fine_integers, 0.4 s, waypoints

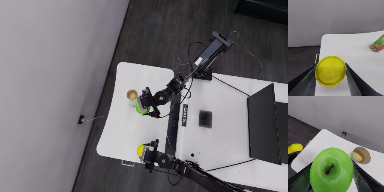R 332 27 259, 68 37 -63, 48 -88 0, 77. L 289 258 158, 83 -8 -56, -10 -99 -1, 70. Camera 295 157 978, 5 -26 -96, -99 -17 -1
33154,2737,25855,-25803,-6539,-12216,7675,28906,25803,15788,27376,-1483,14625,6992

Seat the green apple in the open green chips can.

33387,2704,25953,-25826,-6618,-12286,6676,34584,16182,7227,25323,-4279,15001,5930
